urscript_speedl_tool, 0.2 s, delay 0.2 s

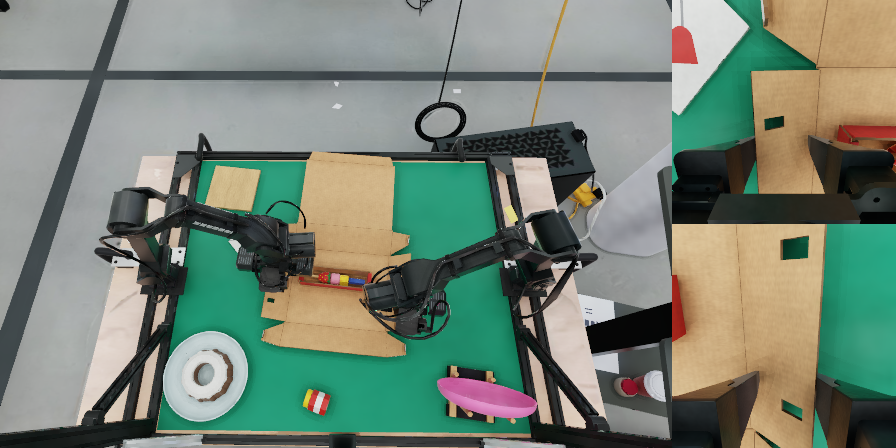R 155 987 212, 0 100 0, 100 0 -10, 39. L -155 992 309, -1 100 1, 100 1 -10, 48. Camera 1012, -1 91 40, 100 1 0

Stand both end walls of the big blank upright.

speedl(in_tool([-0.001, -0.016, -0.026, 0.00, -0.02, 0.00]), a=5) # right
rq_move(190) # right
speedl(in_tool([-0.001, 0.005, -0.028, -0.02, -0.02, -0.01]), a=5) # left
rq_move(171) # left
